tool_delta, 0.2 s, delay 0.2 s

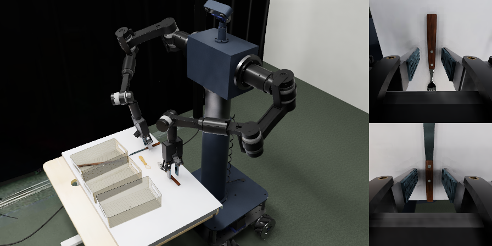R -203 1258 1621, 19 97 13, -55 -1 84, 40. L -58 1249 1373, 0 100 -1, -83 0 -56, 37. Base. Camera 1280, 0 56 83, 100 0 0

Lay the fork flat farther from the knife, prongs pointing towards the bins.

R500500500500500500501 L500499511500500500501 B500500500
